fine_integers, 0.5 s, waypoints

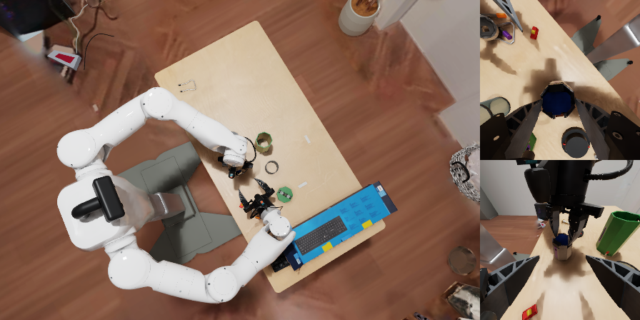R 450 -118 109, -15 85 -50, 98 18 0, 82. L 436 -16 76, -8 -12 -99, -80 60 -1, 54. Camera 388 -162 1407, 6 12 -99, 90 -43 0
44955,-11831,10950,-14129,-17006,-8175,8187,43592,-1639,7650,13402,-26996,1062,5444

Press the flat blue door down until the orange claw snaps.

44942,-11845,10932,-14133,-17008,-8178,8294,43557,-2097,8170,14665,-29066,-922,5328
